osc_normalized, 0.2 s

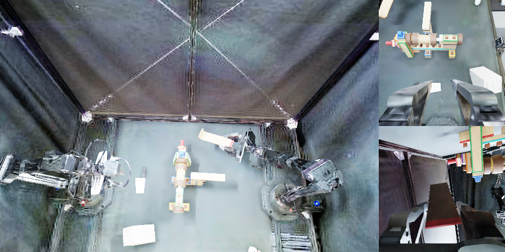R 233 -171 170, 32 94 -13, -93 34 14, 48. L 1 254 332, 1 -59 -81, -100 0 -1, 29. Camera -220 6 1246, 44 0 -90, 3 -100 2

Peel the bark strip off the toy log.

[0.004, -0.013, -0.214, 0.014, -0.005, -0.016, 0.84, 0.000, 0.000, 0.000, 0.000, 0.000, 0.000, 0.02]
